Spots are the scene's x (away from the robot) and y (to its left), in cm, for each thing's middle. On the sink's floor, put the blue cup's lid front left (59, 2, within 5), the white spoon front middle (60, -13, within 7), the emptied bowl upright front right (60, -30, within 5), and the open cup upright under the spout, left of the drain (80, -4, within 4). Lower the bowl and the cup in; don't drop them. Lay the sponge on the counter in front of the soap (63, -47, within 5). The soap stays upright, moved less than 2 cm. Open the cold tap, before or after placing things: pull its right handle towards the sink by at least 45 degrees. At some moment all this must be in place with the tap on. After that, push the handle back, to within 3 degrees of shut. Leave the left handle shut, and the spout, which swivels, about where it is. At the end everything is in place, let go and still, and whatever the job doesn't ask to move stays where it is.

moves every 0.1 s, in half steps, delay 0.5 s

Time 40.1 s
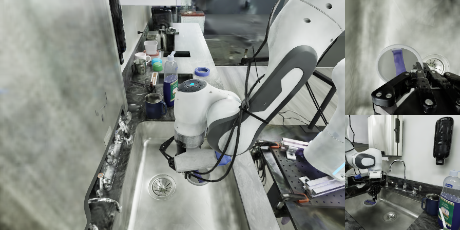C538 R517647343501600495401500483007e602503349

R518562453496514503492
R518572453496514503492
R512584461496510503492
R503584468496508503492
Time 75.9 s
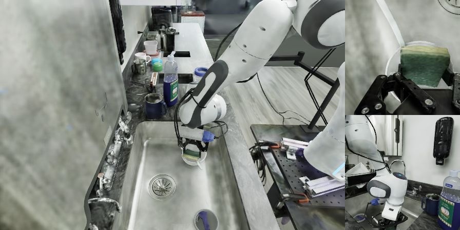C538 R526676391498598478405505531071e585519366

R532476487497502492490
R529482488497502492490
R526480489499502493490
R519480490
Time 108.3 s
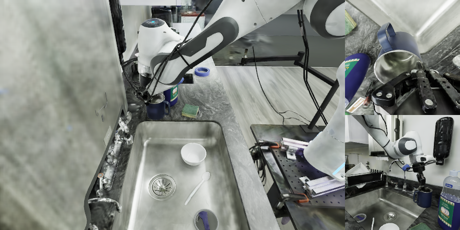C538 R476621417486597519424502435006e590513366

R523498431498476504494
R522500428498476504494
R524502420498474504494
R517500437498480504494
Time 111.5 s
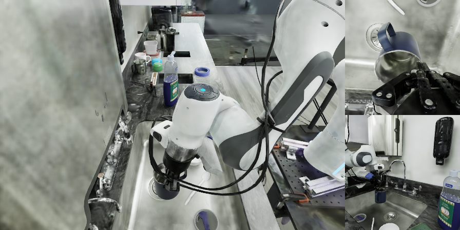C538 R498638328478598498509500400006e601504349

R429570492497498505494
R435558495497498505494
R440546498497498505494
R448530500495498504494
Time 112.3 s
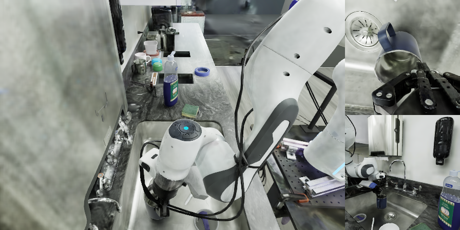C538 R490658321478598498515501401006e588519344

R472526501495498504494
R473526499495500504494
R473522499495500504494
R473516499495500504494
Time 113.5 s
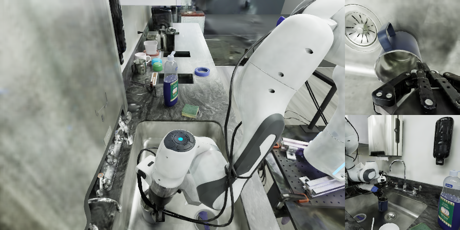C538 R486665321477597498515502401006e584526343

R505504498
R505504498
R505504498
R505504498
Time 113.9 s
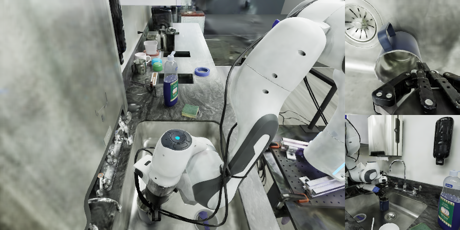C538 R483665321476597497515500401006e583528344

R505504498
R505504498
R505504498
R505504498
R507502499501500498539
R507498499501500498539
R517472502501500498538
R524440506500500500529
R534408529502494501521
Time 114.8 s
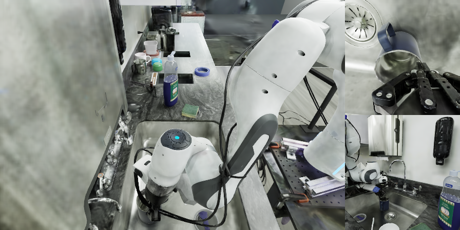C538 R483665321476597496515500401006e583528344

R546384549504486502513
R555374584509474505500
R564374611511464506500
R555404592509470505500
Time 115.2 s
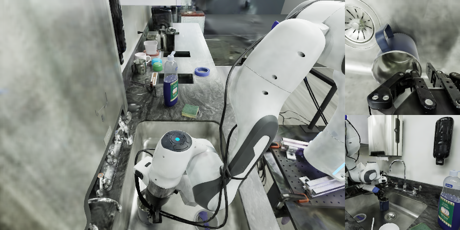C538 R484666320476597496515500401027e583527344

R553410600511466506500
R549410605512462507500
R536416607511460508500
R524418608511464508500
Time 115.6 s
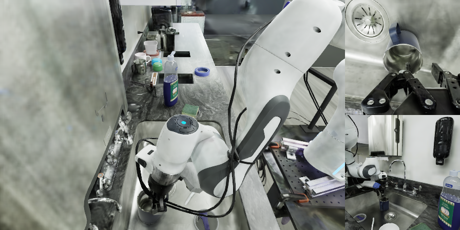C538 R487654325474597496523502403044e588518347

R515424605511466508500
R514442573510476507500
R505448568511478506500
R498450569511478506500
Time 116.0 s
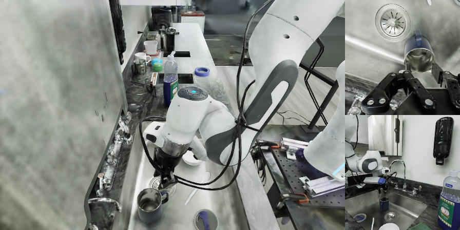C538 R492643339473596495540506408044e595508357

R488448582512474504500
R492454571510482503500
R485454576508482502500
R476454576509482500500
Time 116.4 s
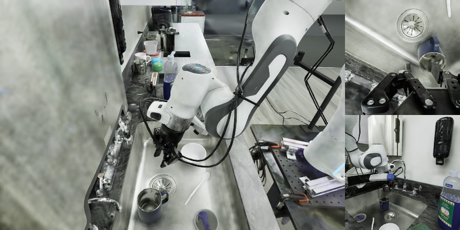C538 R492635353470595494552511416044e600503366

R468452582509478500500
R474458566507484499500
R469462567506486501500
R464466569506484501500
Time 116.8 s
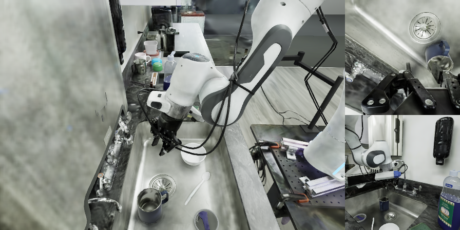C538 R490631362467594494560516422044e602502370

R455466576506482501500
R463474562504486500500
R458476566504486500500
R453476568504486500500
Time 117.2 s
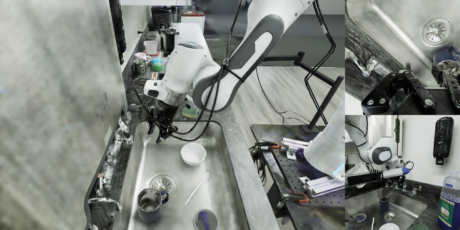C538 R486626372466594495567520429044e603502375

R446472578506484501500
R457476563504488500500
R456476567504486500500
R452476570504484500500
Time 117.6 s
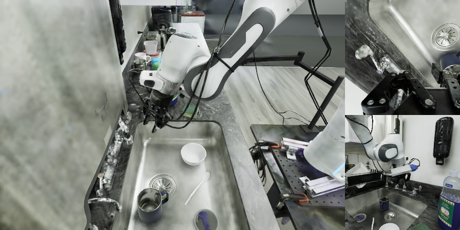C538 R481622382465594495572524435044e602503378

R445472579506482501500
R456478567504486502500
R448496556503490499500
R443514544503492499500
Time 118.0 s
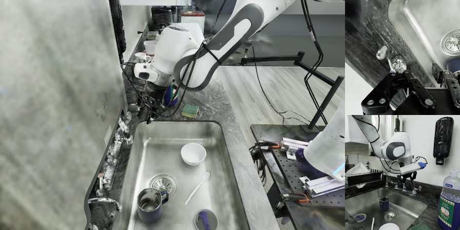C538 R475619391464593495576526441044e600505382

R437522537503492499500
R448518529503494499500
R458522523
R468522517
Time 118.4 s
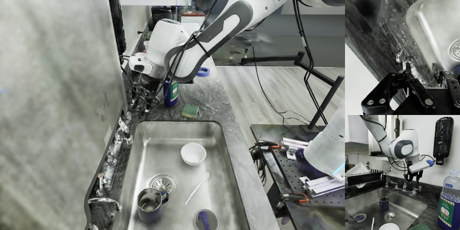C538 R468617400463593494580529448044e598509387

R473520513
R477514513505500496500
R483512516506500497500
R486510518506500497500
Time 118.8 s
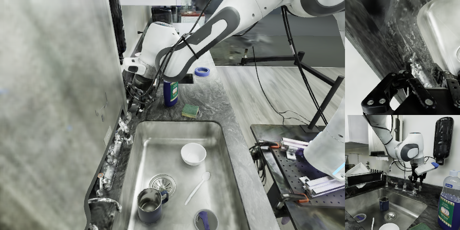C538 R462620403462592493581530450044e593515389

R490510519506500497500
R490510519506500497500
R490510519508500497500
R491506518508500497500
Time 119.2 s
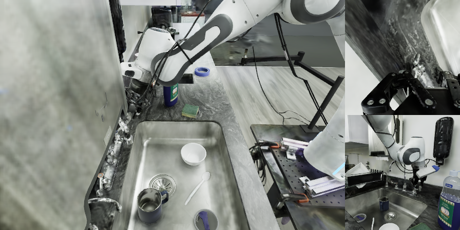C538 R458624402462592491582529450044e590520390

R492500519508500497500
R494496520508500497500
R495492522508500497500
R495492522508500497500
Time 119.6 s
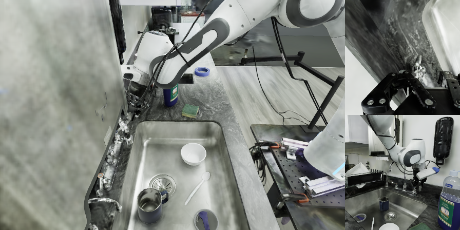C538 R457627402462592491582529450044e589522391

R498492521508500497500
R500494518506502497500
R502498510
R500500504
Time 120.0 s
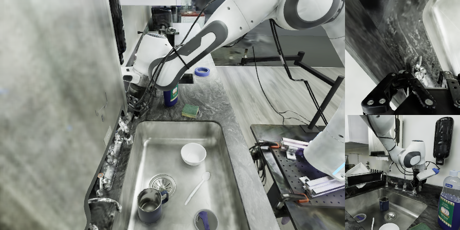C538 R456628402462592490582528450044e588523391

hold
hold
hold
hold
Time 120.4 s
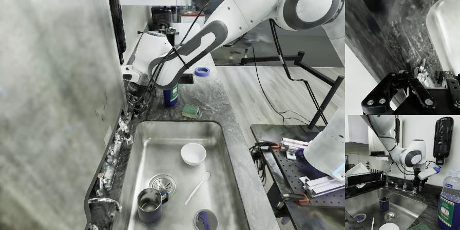C538 R456627404463592493583530452044e588523391

hold
hold
hold
R500498500500500500460
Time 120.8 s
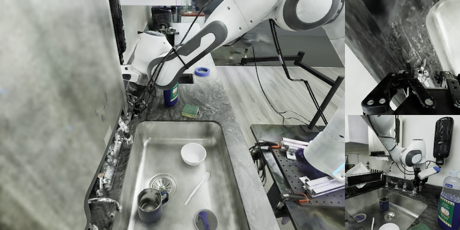C538 R456627404463593494582529451044e587523390

R500498500500500500460
R500498500500500500460
R501500498500500500466
R503500499500500500475
R500498500501500503483
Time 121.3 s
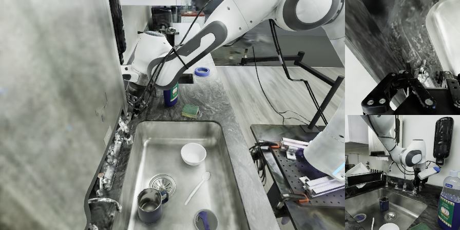C538 R456627405463593494582529451044e587524390

R499498502501500503483
R499498502501500503483
R499500502
R499500502
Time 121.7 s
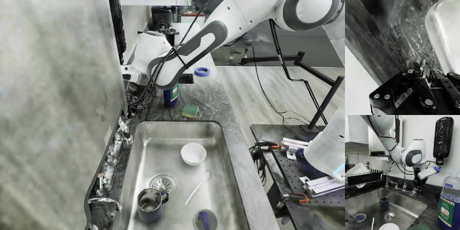C538 R456627404464593494582529451016e587523390

R500500500
hold
R509500496501516503490
R519500490501532503490
R528500481502544501490
R536500474501550498490
R539500469501554498490
R538500466500556500490
R536500462500556500490
R532500460500554500490
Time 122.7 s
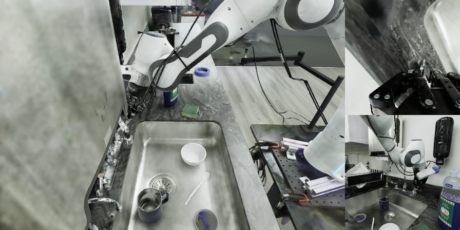C538 R456627404462593497578530444016e587522388

R529500459500554500490
R525500457500554500490
R521500459500552500490
R516500461498546499490
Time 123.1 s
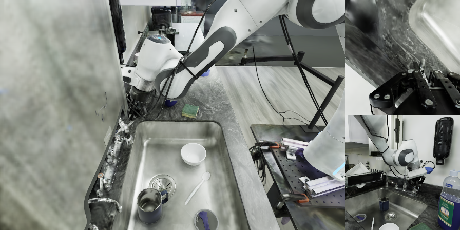C538 R461627401464593507560530426016e588518379

R513500466498540499490
R509500475498526499490
R506500476499524497490
R505500478499524497490
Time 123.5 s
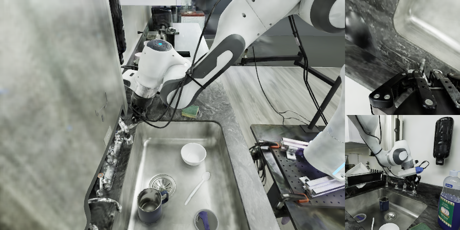C538 R464627396466593517537530412016e589515370

R504500475500528496490
R504500475500528496490
R503500481503520495490
R502500488503512495490
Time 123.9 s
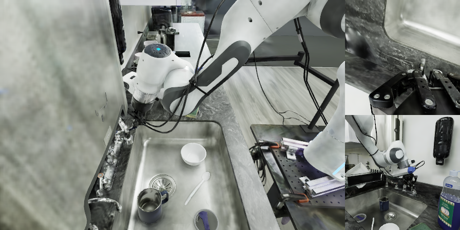C538 R466627393469592523521530407016e589514363

R500500491503506495490
R501500494503504495490
R500500496501502494490
R500500496501502494490
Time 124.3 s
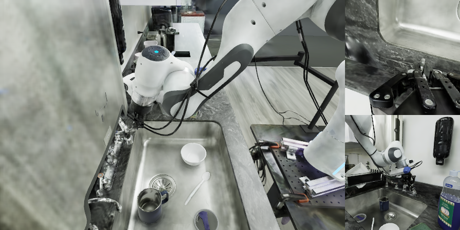C538 R467627390471592525509529405016e589515360

R500500496503502495490
hold
hold
hold
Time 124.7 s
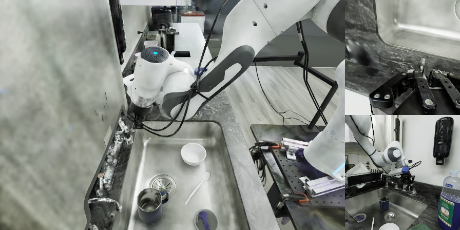C538 R467627389472592526505529404016e589515359

hold
hold
hold
hold
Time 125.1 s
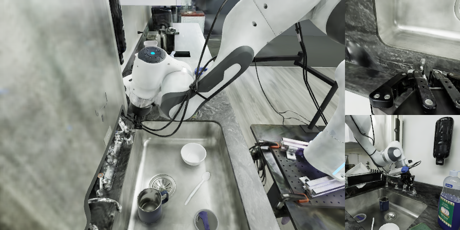C538 R467627389474593527504529404016e588515358

R497500510500480500490
R496500520500464500490
R491500529498452499490
R490500536496446503490
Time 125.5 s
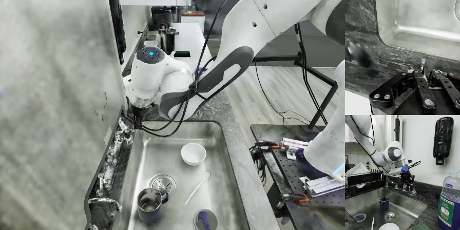C538 R467627389475593528504530405016e588515358

R486500535494444503490
R485500533493446505490
R484500530493446505490
R483500527493448505490
R480500526493448505490
